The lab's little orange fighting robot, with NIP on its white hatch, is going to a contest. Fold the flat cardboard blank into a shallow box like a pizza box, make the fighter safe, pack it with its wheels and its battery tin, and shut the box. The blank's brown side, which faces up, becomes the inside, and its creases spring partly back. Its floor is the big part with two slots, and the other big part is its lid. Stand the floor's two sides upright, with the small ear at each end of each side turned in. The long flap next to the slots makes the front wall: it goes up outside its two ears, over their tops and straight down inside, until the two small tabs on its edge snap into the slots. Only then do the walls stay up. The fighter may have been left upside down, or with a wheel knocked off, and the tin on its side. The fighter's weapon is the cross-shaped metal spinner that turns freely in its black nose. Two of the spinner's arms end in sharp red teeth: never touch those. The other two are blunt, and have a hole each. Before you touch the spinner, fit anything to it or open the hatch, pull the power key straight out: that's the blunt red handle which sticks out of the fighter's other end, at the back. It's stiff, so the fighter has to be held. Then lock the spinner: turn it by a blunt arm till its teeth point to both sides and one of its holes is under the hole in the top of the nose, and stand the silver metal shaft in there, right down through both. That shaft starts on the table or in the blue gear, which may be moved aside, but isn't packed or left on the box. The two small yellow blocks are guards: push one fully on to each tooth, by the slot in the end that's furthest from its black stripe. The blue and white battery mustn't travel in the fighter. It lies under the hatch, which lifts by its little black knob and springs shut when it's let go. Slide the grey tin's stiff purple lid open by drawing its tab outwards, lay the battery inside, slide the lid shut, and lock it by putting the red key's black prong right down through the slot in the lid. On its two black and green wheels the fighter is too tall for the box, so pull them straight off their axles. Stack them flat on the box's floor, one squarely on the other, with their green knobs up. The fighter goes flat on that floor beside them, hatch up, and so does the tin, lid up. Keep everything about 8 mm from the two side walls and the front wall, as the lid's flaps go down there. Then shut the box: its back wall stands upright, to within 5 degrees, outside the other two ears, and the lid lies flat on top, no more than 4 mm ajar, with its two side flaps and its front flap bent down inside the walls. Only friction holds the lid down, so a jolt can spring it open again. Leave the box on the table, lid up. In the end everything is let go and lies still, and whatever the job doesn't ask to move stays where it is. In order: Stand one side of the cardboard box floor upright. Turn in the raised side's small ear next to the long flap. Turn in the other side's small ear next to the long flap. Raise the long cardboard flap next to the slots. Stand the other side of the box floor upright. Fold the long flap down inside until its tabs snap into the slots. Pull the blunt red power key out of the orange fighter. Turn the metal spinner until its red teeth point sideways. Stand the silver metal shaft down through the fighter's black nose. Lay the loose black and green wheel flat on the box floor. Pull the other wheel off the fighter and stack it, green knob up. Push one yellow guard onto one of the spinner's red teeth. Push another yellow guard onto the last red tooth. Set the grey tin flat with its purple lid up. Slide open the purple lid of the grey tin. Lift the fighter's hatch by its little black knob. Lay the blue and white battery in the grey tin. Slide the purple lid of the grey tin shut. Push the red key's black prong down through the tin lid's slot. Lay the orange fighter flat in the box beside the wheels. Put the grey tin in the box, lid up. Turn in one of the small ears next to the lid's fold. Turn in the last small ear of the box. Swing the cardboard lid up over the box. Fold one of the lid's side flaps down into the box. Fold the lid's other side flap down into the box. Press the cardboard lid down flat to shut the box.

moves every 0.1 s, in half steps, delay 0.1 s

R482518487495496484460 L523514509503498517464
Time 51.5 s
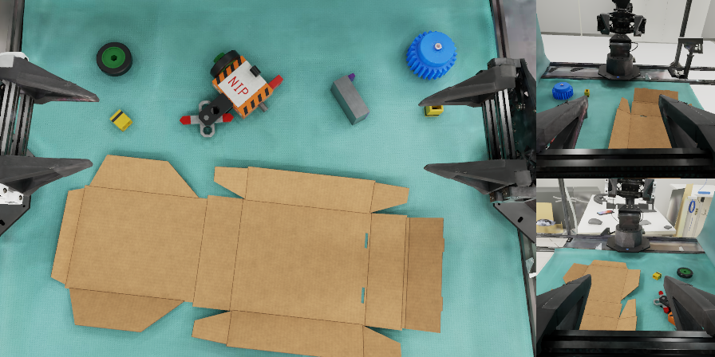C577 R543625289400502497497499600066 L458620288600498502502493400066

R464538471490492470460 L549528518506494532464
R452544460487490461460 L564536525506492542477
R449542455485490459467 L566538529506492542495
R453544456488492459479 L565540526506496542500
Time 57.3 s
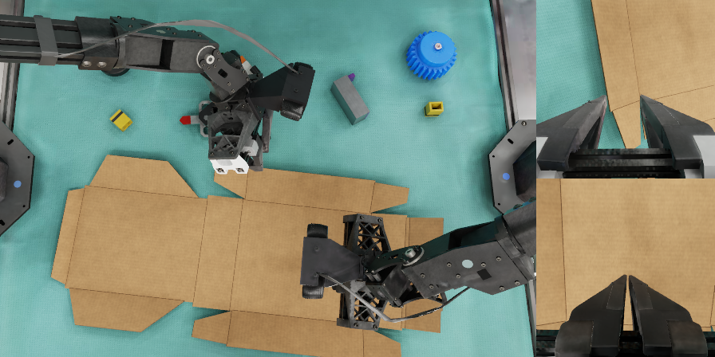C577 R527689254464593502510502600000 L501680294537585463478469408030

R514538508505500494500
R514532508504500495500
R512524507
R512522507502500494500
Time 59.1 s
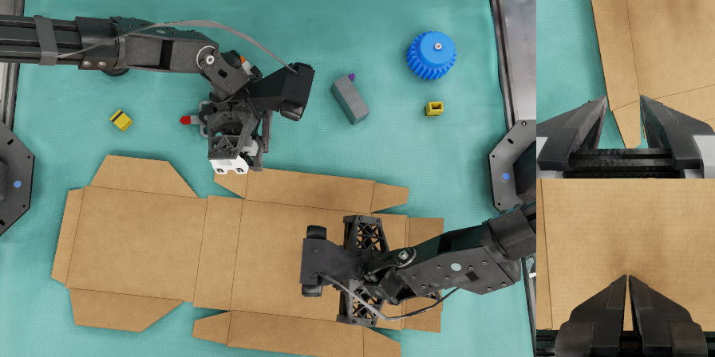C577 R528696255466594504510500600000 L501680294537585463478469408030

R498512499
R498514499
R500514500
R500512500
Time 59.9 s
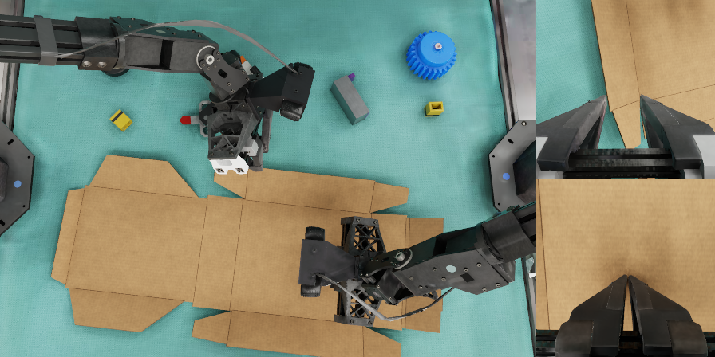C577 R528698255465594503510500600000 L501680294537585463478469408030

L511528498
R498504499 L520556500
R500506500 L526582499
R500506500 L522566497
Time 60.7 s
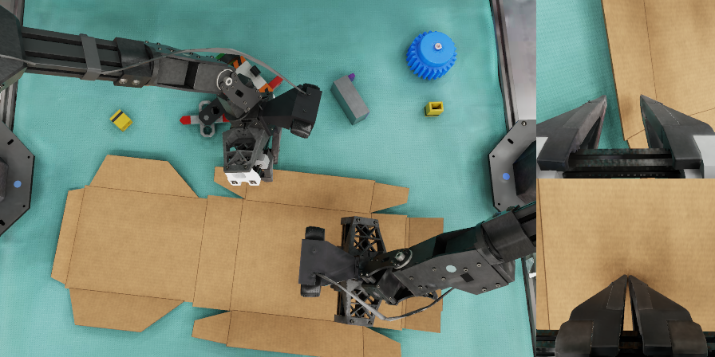C577 R528698255465594503510500600000 L506694293537585462478469408030

R502504501 L504496461504500501500
R502504501 L499488464509498502500
R502504501 L497480468510498500500
R502506501 L497484470507500498500
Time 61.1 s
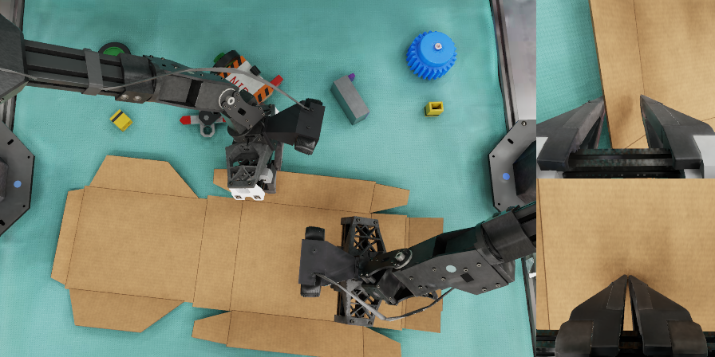C577 R528698255465594503510500600000 L507694288538586466481471406030

R502504501 L497490473514498498500
R502504501 L499492474521494498500
R502504501 L499494474524494498500
R502504501 L498494479520498497500
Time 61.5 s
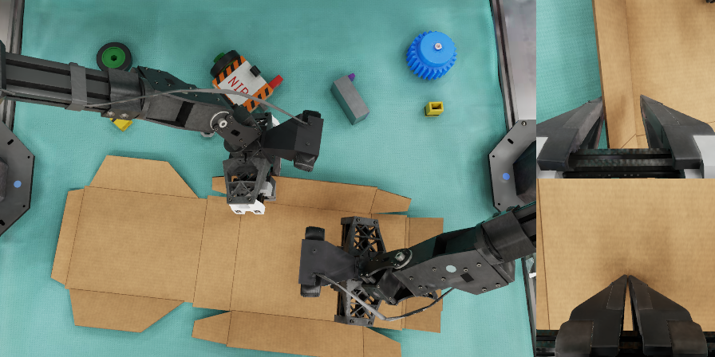C577 R528698255465594503510500600000 L507692285540588475485480403030

R502506501 L500498483522496497500
R502504501 L499502484527492497500
R502504501 L501504486530492497500
R500506500 L501506486531494495500
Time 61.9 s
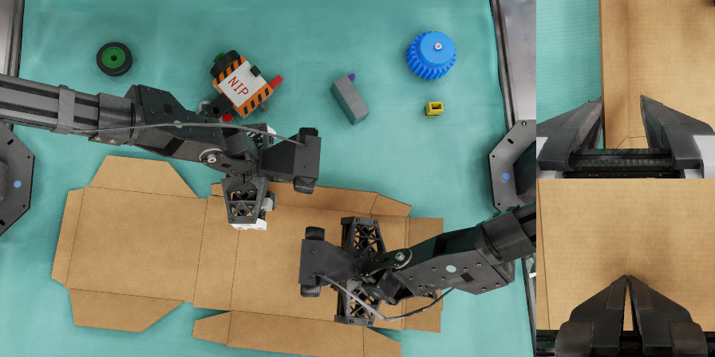C577 R528698255465594503510500600000 L507692283541590490493493401030

R502504501 L500506490521500495500
R500504500 L502502491512506497500
R502504501 L502500497506504499500
R502504501 L502500497
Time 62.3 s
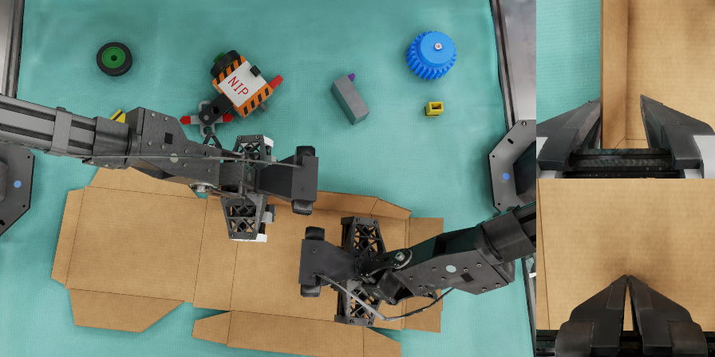C577 R528698255465594503510500600000 L506693282543590501495503400030

R502506501 L501500496
R502506501 L504500495
R502504501 L504500495
R502506501 L504500495
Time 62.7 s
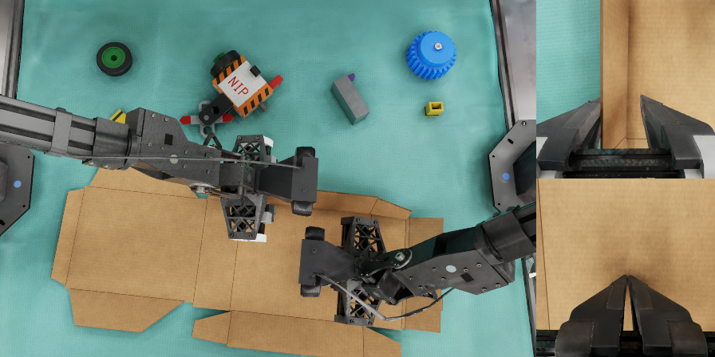C577 R528698255465594503510500600000 L506693282542591501495504400030

R502504501 L502500497
R502504501 L504500495
R502506501
R502504501
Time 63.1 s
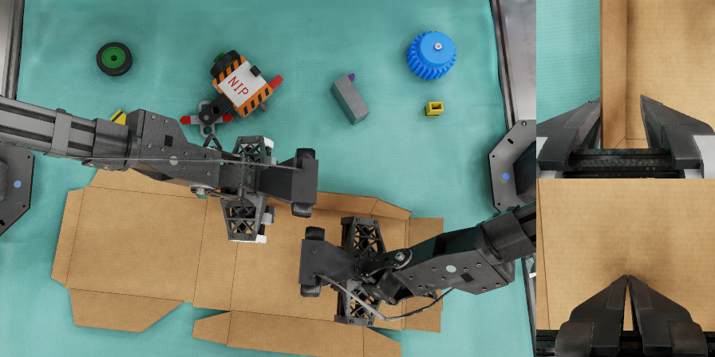C577 R528698255465594503510500600000 L506693282543590501494504400030

R502504501
R500504500
R502504501
R502504501
R502504501
R502506501
R502504501
R502504501 L499502502500500500470
R502504501 L499502502500500500470
R500504500 L499502502500500500484
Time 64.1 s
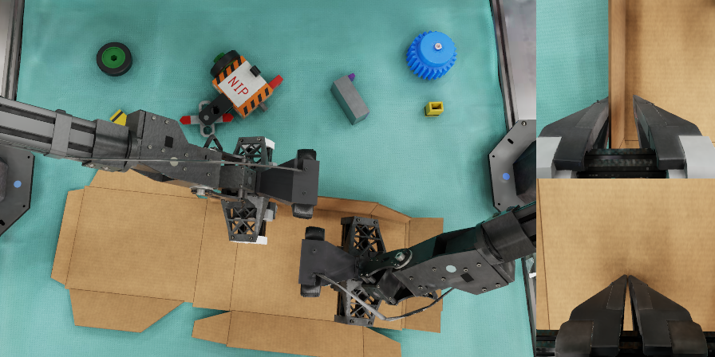C577 R528698255465594503510500600000 L507692282543590501494504400009

R502504501
R502504501
R502504501
R502504501
R502506501
R502504501
R502504501
R502504501
R502504501
R502506501
R502506501
R502458501
R503412502
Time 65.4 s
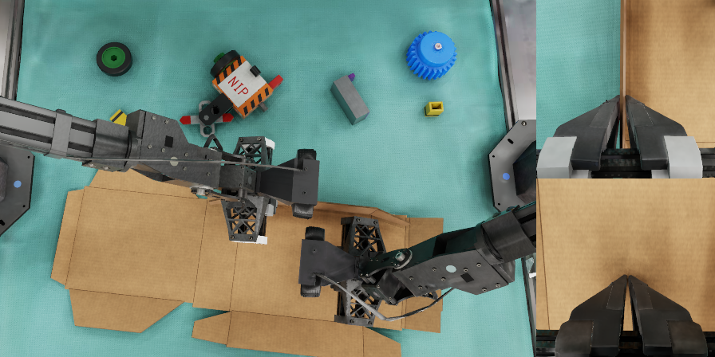C577 R528698255466594504510500600000 L507692282543590501494504400002

R522396521498500506500
R539400538496502512500
R555436550499502512500 L496502502
R560458557500502510500 L496502502
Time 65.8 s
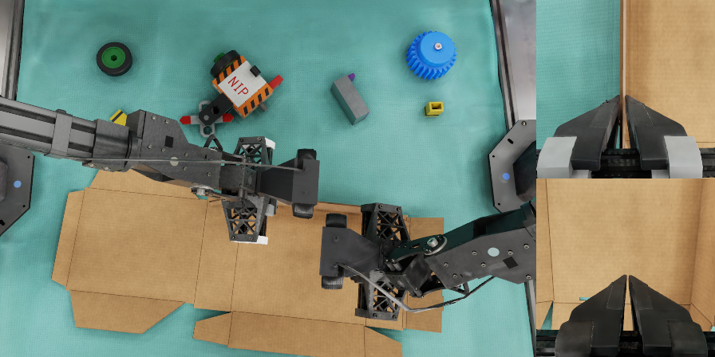C577 R534685259465594504509499600000 L507692282544590501494504400002

R559470558498500509500
R538478543498502506500
R536480542500502507500
R542484541
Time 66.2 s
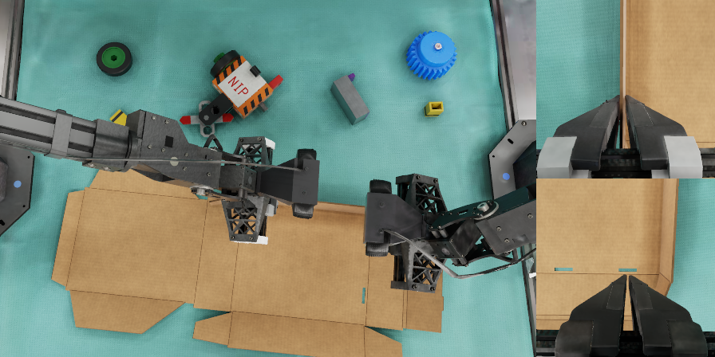C577 R544680268461592504510500599000 L507692282544590501494504400002

R539482541501500506500
R528486533
R524490528500502503500
R522492524
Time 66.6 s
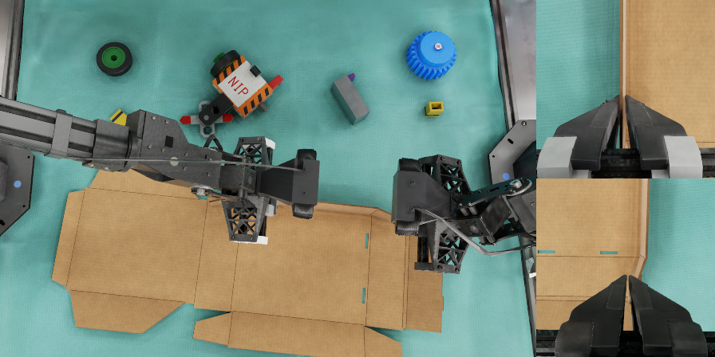C577 R550678273459591504510500600000 L507692282544590501494504400002

R519492521500502503500
R514494518
R513496517
R513496517
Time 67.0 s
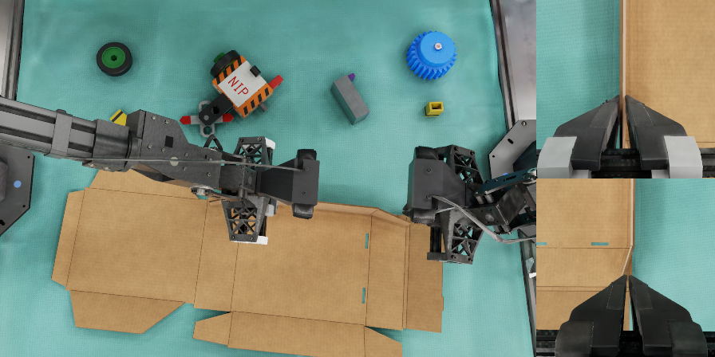C577 R554677276458591504511500599000 L507692282544590501494504400002

R511496516500500503500
R509496514
R506496512
R503498510
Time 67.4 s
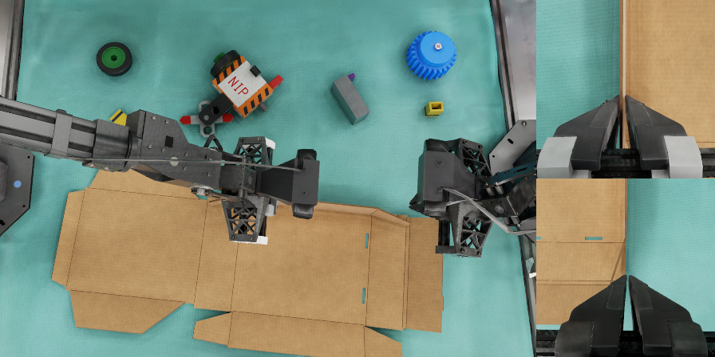C577 R556676278457590504510500599000 L507692282544590501494504400002

R501500506
R499500504
R499500504
R499500504
hold
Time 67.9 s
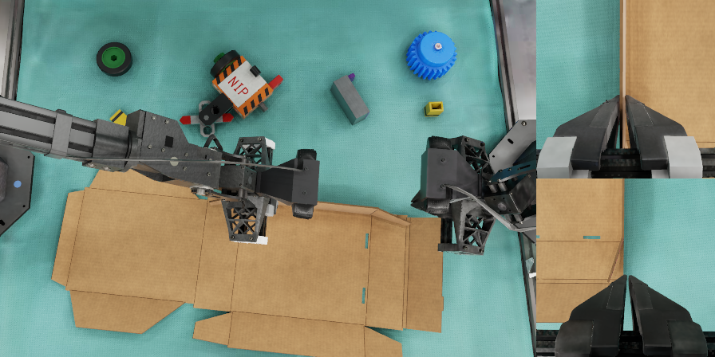C577 R557676279457590504510500599000 L507692282544590501494504400002

hold
hold
hold
hold
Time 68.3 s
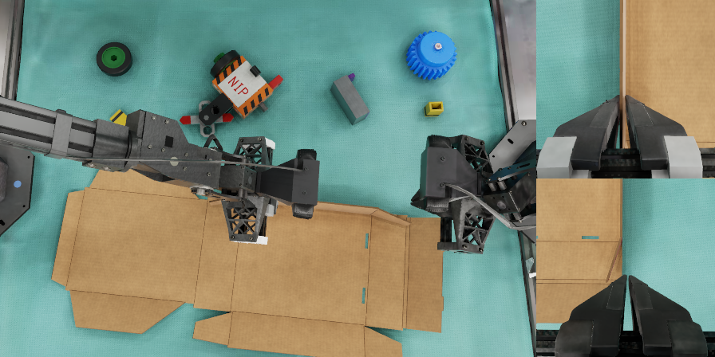C577 R557676279457590505511500599000 L507692282544590501494504400002

R498530499
R499560502
R500582503
R502562501
R496538472
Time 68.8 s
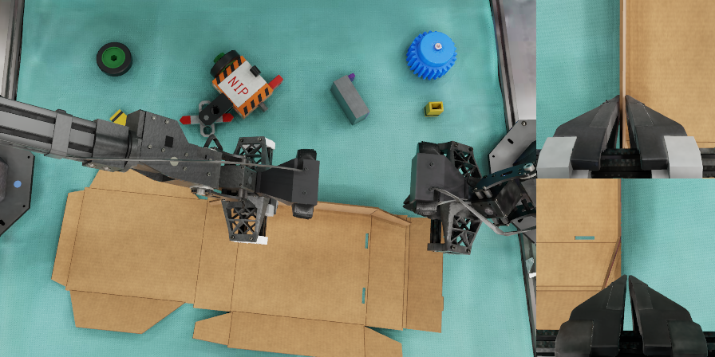C577 R556685279456590505511500599000 L507692282544590501494504400002

R487522443
R463510433501494498500
R439500438502494501500
R450498460
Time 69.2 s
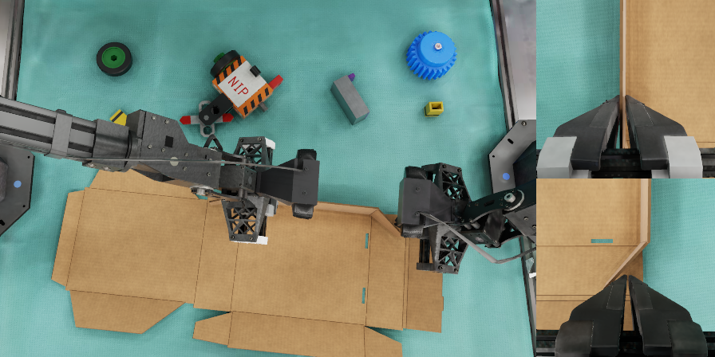C577 R553689272458590505512500599000 L507692282544590501494504400002

R480466470
R503436472
R511446448
R513470425
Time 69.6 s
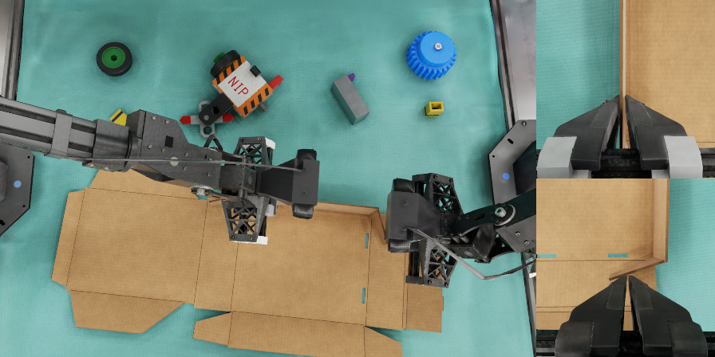C577 R549684268458591506512498599000 L507692282544590501494504400002

R516490410
R510496436
R507498436
R511500428
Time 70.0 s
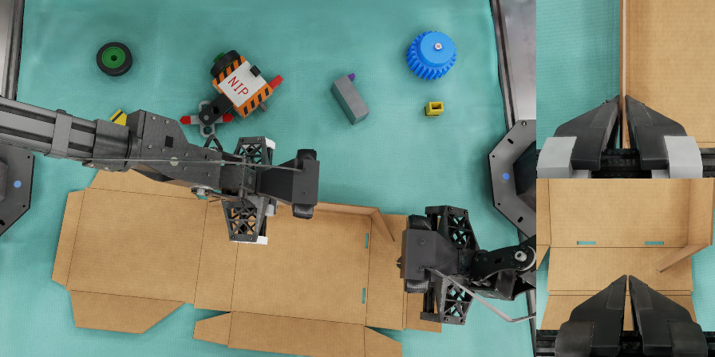C577 R552683257458590506512499599000 L507692282544590501494504400002

R515500412
R512500429
R510498433
R510500426
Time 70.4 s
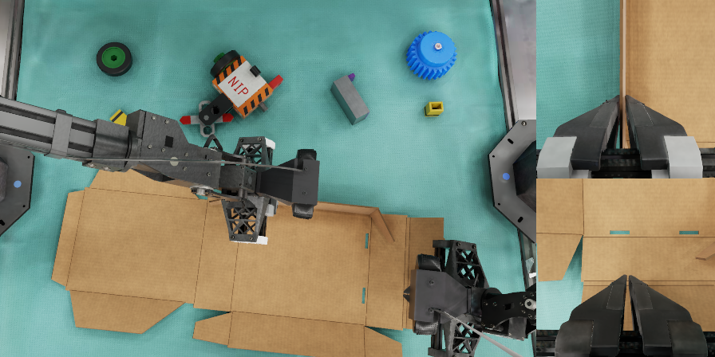C577 R554684245458590506512499599000 L507692282544590501494504400002

R515502412
R514500431
R513504432
R512510427
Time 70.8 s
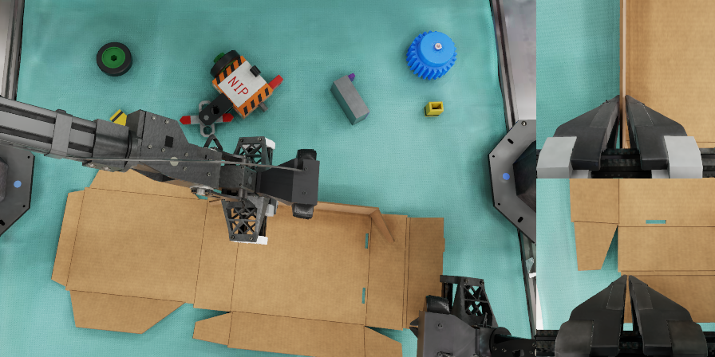C577 R556685234458590506512499599000 L507692282544590501494504400002

R513512422
R503534445
R489554474
R484550491
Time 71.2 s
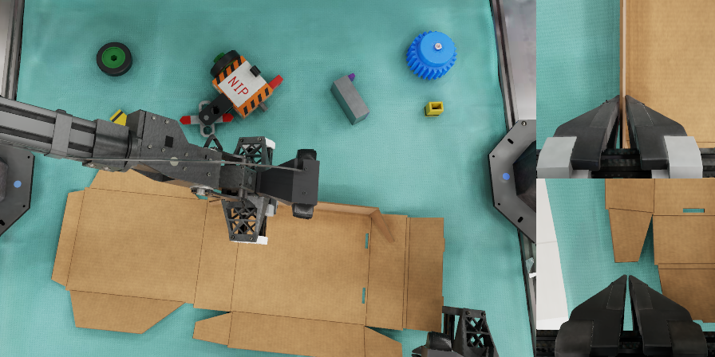C577 R558691224457590506511498599000 L507692282544590501494504400002

R464508505
R447472521
R435448531
R430430531495502504500
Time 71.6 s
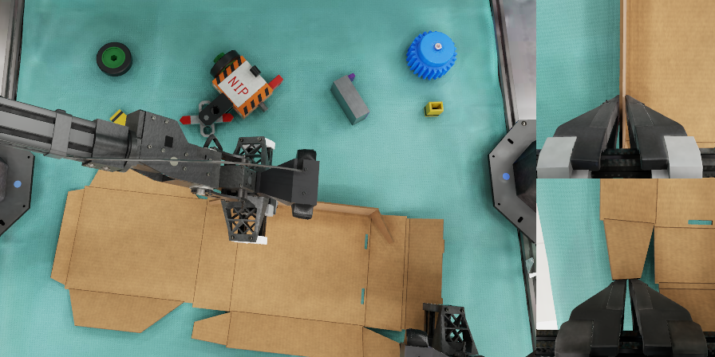C577 R552694226458591507509497600000 L507692282543590501494504400002

R454412518494502505500
R481402509494502505500
R523424509492502497500
R552452521493502490500
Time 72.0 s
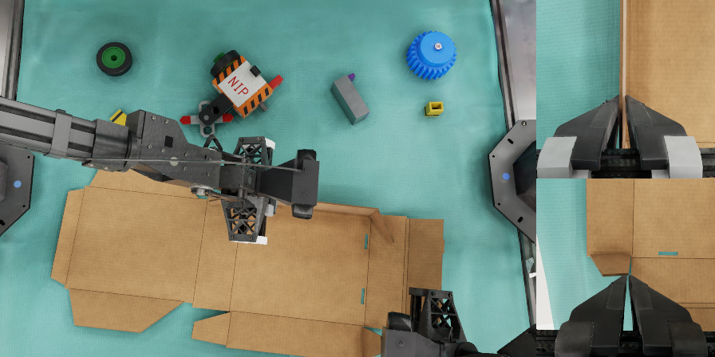C577 R546683231459591507511497599000 L507692282543590501494504400002

R569472531493500485500
R551482522496498489500
R553486522496498489500
R563492529498500486500
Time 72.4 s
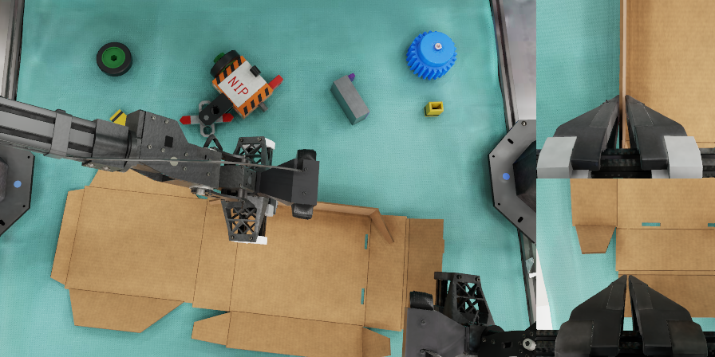C577 R555679236466594505511499599000 L507692282543590501494504400002

R575492536496500485500
R558494526497498488500
R555512523497498488500
R557530527496498485500
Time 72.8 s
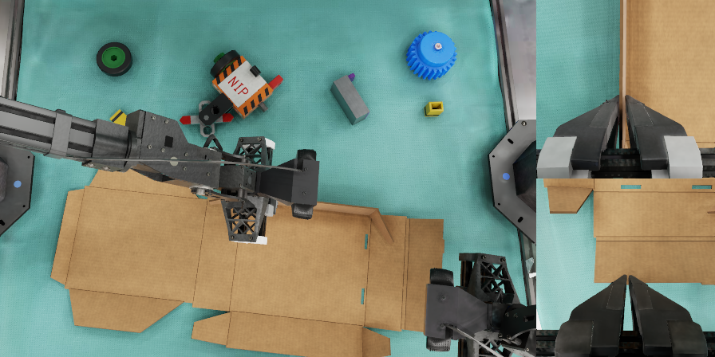C577 R565679242475597504512499599000 L507692282543590501494504400002

R545528520497498488500
R516542509498498493500
R495560504
R486568505
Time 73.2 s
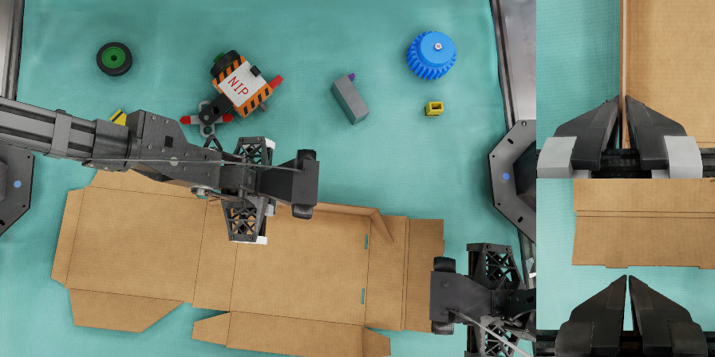C577 R571684244481598502511500599000 L507692282543590501494504400002

R464522508502500504500
R437474511502502511500
R421438509501502513500
R419420505499500514500
